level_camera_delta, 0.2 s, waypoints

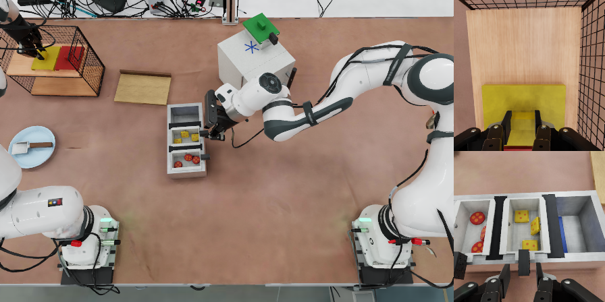R -73 931 419, -57 82 -4, -7 0 100, 36. L -719 854 715, 0 100 -1, 5 1 100, 32. Camera 1044, 0 94 34, 100 0 0

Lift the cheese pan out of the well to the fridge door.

R490514500499500501499 L500489499500500500468
